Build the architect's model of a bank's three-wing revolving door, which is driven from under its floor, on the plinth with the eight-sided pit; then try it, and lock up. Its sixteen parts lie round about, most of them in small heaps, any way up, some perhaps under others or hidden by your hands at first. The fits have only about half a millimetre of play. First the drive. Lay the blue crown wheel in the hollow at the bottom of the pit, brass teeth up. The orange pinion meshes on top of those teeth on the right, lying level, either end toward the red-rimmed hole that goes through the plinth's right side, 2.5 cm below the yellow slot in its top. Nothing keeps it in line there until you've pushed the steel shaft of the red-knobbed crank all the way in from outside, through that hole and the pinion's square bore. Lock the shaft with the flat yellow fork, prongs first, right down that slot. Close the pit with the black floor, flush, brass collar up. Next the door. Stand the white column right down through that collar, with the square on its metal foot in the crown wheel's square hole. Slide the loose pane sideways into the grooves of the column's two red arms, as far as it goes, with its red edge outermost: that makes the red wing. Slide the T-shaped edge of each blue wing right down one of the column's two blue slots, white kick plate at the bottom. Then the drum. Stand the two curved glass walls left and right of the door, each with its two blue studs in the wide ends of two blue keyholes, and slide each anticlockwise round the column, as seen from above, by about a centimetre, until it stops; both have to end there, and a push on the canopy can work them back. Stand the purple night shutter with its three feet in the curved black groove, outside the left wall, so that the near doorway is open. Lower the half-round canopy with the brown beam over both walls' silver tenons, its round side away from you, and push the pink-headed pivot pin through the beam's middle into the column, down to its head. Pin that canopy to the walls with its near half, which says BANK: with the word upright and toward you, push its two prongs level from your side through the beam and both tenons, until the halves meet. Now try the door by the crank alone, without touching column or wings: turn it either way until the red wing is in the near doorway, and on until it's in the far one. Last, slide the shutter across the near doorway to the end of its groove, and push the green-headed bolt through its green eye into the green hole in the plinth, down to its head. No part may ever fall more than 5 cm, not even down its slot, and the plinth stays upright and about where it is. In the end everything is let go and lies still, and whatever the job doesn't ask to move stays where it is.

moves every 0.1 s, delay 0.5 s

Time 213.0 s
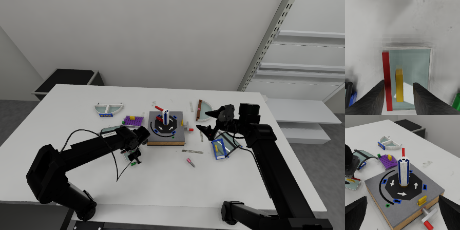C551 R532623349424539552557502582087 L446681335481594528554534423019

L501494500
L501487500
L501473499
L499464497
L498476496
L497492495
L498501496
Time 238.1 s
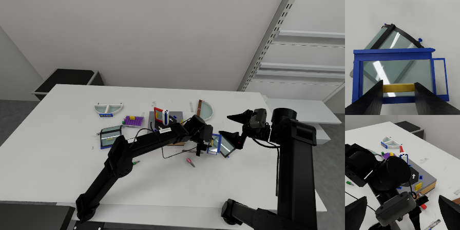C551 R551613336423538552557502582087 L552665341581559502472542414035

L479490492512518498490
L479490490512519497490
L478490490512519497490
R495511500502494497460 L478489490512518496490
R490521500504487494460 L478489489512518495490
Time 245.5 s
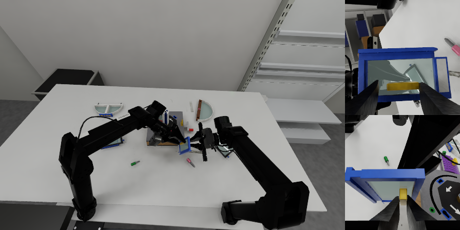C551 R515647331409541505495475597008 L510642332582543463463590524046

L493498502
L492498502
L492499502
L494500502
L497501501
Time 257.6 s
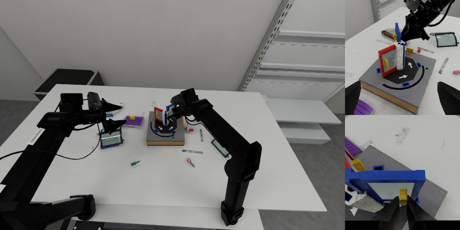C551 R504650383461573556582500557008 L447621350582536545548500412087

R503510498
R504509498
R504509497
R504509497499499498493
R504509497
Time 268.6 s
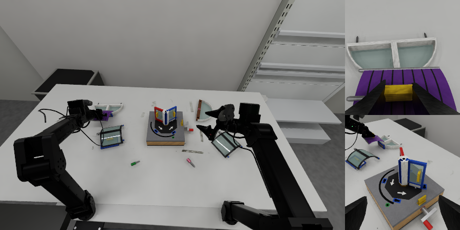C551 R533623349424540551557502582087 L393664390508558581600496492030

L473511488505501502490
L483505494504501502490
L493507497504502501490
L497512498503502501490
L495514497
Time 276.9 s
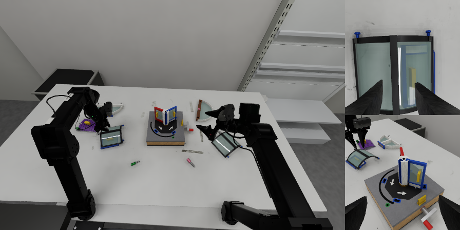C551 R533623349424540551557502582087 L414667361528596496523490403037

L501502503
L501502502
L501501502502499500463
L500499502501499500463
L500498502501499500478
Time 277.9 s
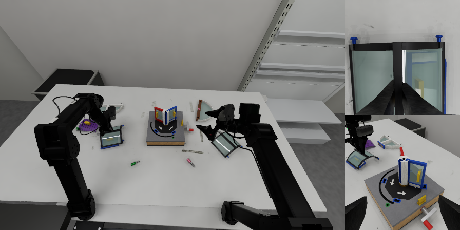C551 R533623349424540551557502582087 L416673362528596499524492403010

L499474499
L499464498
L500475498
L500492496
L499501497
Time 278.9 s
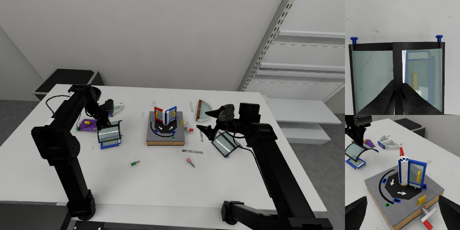C551 R533623349424540551557502582087 L416661362528596499524492403010

L512500523502489502491
L513501523502487502491
L515500529502484502491
L513500523502488501491
L514502522502487500491
L517503526503483501491
L516503520503488501491
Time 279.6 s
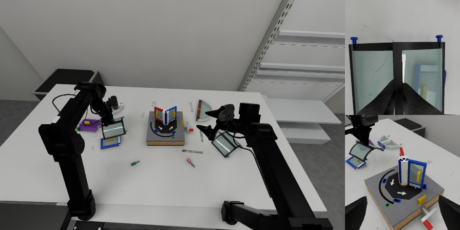C551 R533623349424540551557502582087 L420661370524597504538494408010

L516505520503488500491
L514506522504487500491
L516508522504488499491
L512510516503491499491
L507512512503494500491
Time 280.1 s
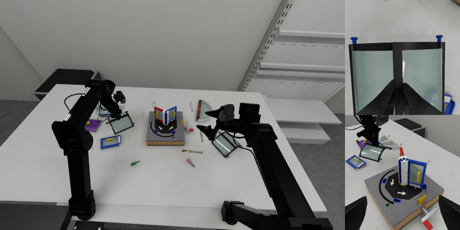C551 R533623349424540551557502582087 L429663381522597511556497417010

L505512509503496500491
L504507508503498500491
L502504507503499500491
L501505506503499500491
L501506505
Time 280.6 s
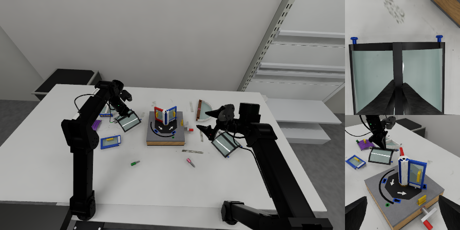C551 R533623349424540551557502582087 L434668386520597516568498427010

L501504505503500500491
L501502506504500500491
L501501506503500500491
L501502505
L501501504
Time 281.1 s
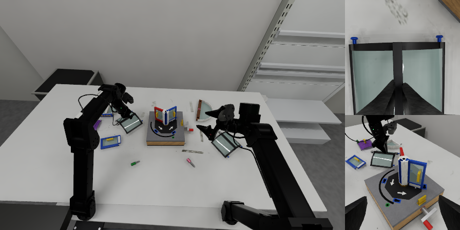C551 R533623349424540551557502582087 L435673387520597516570497428010

L501500504
L501500503
L501500503
L501500503
L501500503
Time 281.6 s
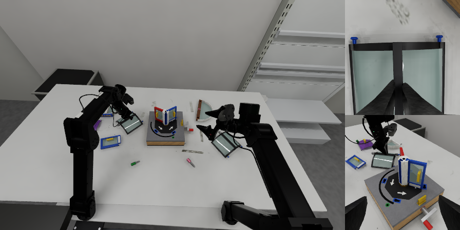C551 R533623349424540551557502582087 L435674387520596517570498428010

L501500503
L500500503
hold
hold
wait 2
L500500500501500500516
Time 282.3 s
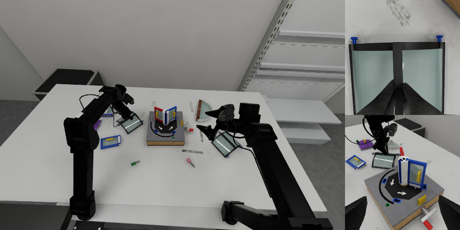C551 R533623349424540551557502582087 L435674388520596518570499428010

L500500500500500500516
L500499500500500500512
hold
L499503497
L500502498
hold
L498488498
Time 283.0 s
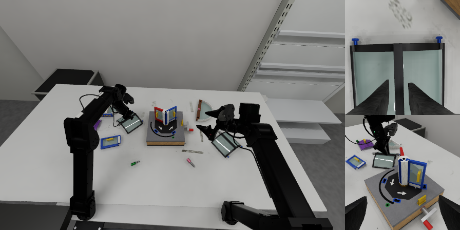C551 R533623349424540551557502582087 L436673389520596520570500428024

L495477495
L491469491499495499491
L488466488498490498491
L489474487497484497495
L490484487495480496500
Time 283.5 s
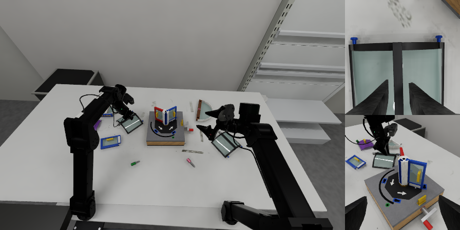C551 R533623349424540551557502582087 L435672388520596519570499428024

L491491489495479495500
L491492490496478495500
L492492490496478494500
L493492491497478494500
L493494490496479494500
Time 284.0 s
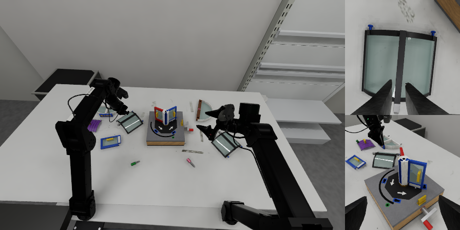C551 R533623349424540551557502582087 L431660384519596519581496442016

L493493491497479495500
L493494491497478495500
L493494491497478495500
L493495492497478495500
L493496492497479495500
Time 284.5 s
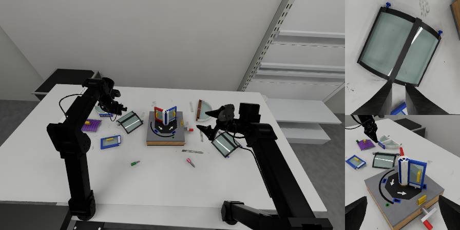C551 R533623349424540551557502582087 L427657379519596519595486473016

L493496492498479495500
L493496492498478495500
L494496492498478495500
L494497492497478495500
L494497492497478495500
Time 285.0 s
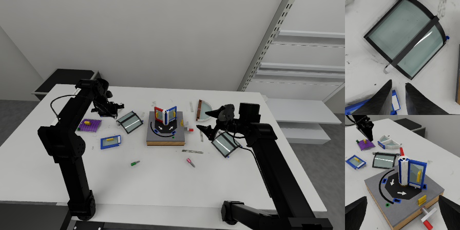C551 R533623349424540551557502582087 L423655375519596519598479507016

L493498492497478495500
L493498491498479495500
L494498491498479496500
L494498491497479496500
L494499491497478496500
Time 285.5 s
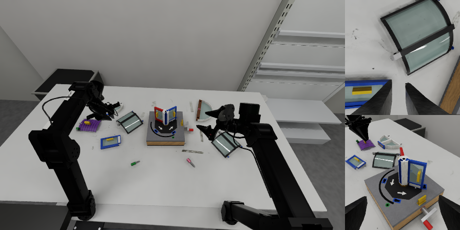C551 R533623349424540551557502582087 L420654370519596519587474541016

L493500490497478496500
L494500491497478496500
L494500491497478495500
L495501491497478495500
L495501490497478496500
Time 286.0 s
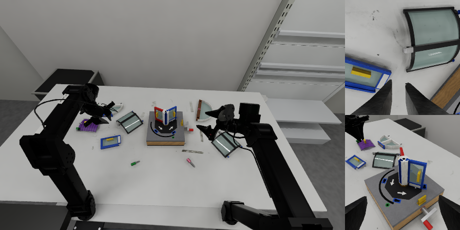C551 R533623349424540551557502582087 L418654366520596519567472569016

L495502490497479496500
L495502490497479496500
L495503491497478496500
L495504491497478496500
L495505490497478496500
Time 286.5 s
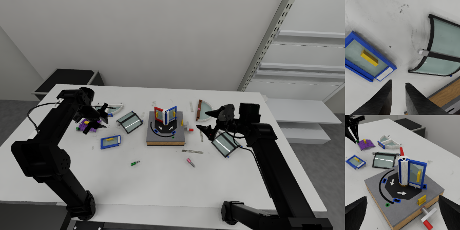C551 R533623349424540551557502582087 L415655361520596520537474589016

L496507490497478496500
L497508491497478496500
L499511495498484497500
L499511499499490498500
L500510501500494499500
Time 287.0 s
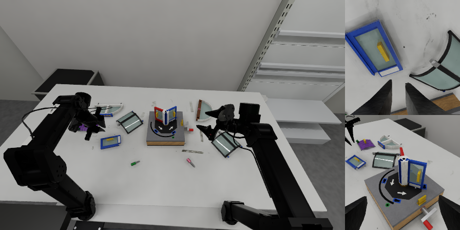C551 R533623349424540551557502582087 L413658356520596520504479598016

L500508501501496500500
L500507501501497500500
L500506501500497500500
L501506501
L501507500500497500500
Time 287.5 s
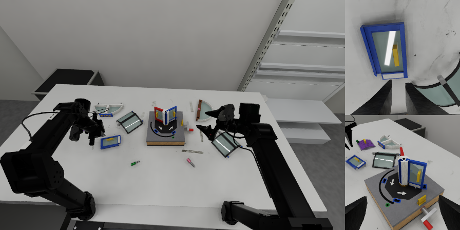C551 R533623349424540551557502582087 L413663353521596520481484597016

L500504500
hold
hold
hold
hold
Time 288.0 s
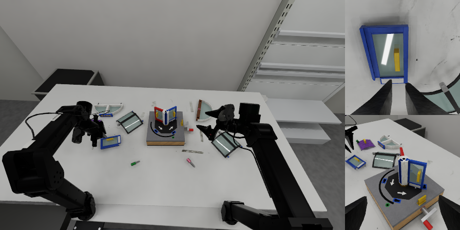C551 R533623349424540551557502582087 L413667353521596521477484596016

hold
hold
hold
L502513502
L506525505
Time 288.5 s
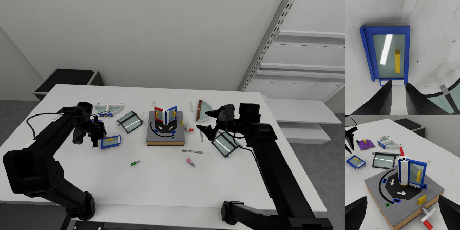C551 R533623349424540551557502582087 L413667354521595521476484596016

L506526507
L504520507
L502514506
L502511504
L501508503
L501507502
L500506502
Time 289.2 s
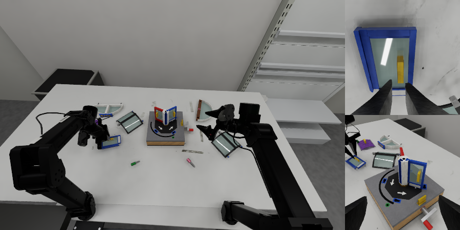C551 R533623349424540551557502582087 L415676355520596521476484596016

L500505501
L500503501500501501484
L500502501500501501484
L500502500499500501493
L499502499499500500493
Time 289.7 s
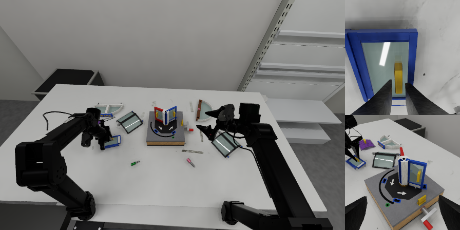C551 R533623349424540551557502582087 L416680356520596522476484596016

L499501499499500500493
L499495499
L499488499
L500473499
L500463499
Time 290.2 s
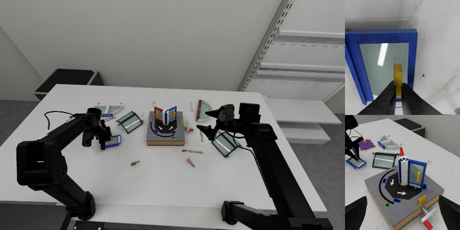C551 R533623349424540551557502582087 L416680357520596522476483596008

L500474498
L500491496
L500500497
hold
hold
hold
